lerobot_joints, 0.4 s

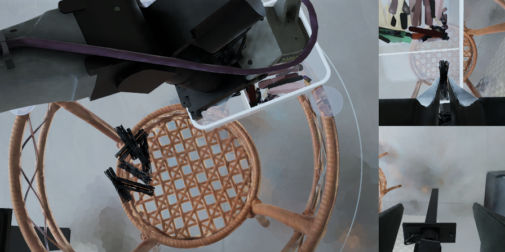R joints -10 85 111 -86 -5 -10, 275 -439 323, 50 0 -87, 2 -100 1, 87. L joints -63 113 88 -37 7 4, 189 -13 89, 10 -47 -88, -94 -34 8, 10. Camera 13 -29 700, 21 9 -97, 2 -100 -9
{"right_j1.pos": -10.3, "right_j2.pos": 84.6, "right_j3.pos": 110.6, "right_j4.pos": -86.5, "right_j5.pos": -5.2, "right_j6.pos": -9.8, "right_grip.pos": 100, "left_j1.pos": -63.2, "left_j2.pos": 113.2, "left_j3.pos": 88.3, "left_j4.pos": -37.3, "left_j5.pos": 7.3, "left_j6.pos": 4.1, "left_grip.pos": 11}

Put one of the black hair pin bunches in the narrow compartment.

{"right_j1.pos": -10.3, "right_j2.pos": 84.6, "right_j3.pos": 110.6, "right_j4.pos": -86.5, "right_j5.pos": -5.2, "right_j6.pos": -9.8, "right_grip.pos": 100, "left_j1.pos": -63.0, "left_j2.pos": 114.0, "left_j3.pos": 89.4, "left_j4.pos": -37.6, "left_j5.pos": 6.5, "left_j6.pos": 3.9, "left_grip.pos": 0}
